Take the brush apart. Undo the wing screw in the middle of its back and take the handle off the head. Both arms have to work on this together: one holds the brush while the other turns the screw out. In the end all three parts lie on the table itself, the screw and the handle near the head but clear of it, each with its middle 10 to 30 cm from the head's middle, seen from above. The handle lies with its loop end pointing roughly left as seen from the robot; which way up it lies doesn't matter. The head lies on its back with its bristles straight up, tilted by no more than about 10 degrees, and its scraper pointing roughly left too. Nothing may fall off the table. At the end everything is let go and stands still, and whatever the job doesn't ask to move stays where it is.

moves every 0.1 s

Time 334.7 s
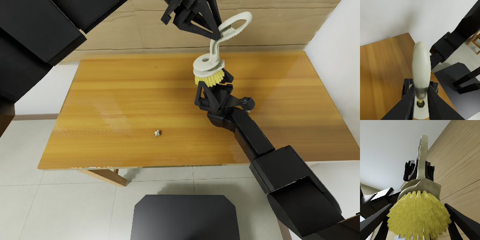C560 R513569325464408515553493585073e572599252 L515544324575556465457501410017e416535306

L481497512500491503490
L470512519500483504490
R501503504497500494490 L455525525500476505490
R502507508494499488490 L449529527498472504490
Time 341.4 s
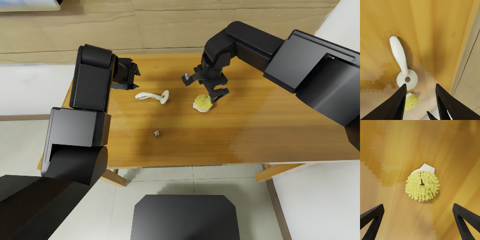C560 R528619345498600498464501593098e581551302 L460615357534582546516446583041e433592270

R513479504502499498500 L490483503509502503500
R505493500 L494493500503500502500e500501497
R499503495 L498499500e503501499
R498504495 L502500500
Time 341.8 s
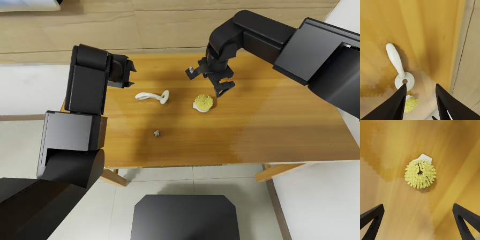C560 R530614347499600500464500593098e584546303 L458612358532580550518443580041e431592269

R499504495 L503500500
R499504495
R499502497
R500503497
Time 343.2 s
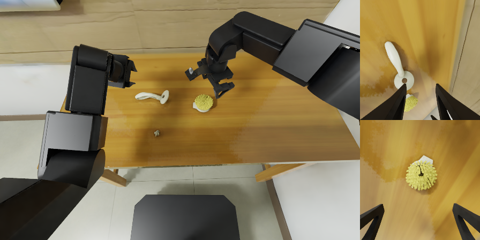C560 R530615346499600500463500593098e584547303 L458612358532580550518442580041e431593269

hold
hold
hold
hold
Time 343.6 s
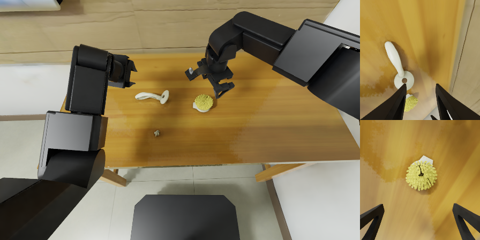C560 R530615346499600500463500593098e584547303 L458612358532580550518442580041e431593269

hold
hold
hold
hold
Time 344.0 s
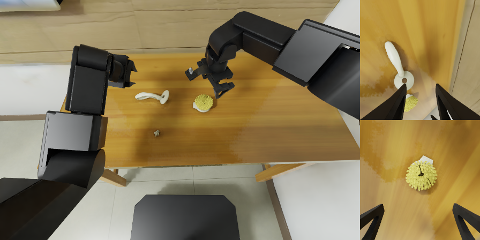C560 R530615346499600500463500593098e584547303 L458612358532580550518442580041e431593269

done
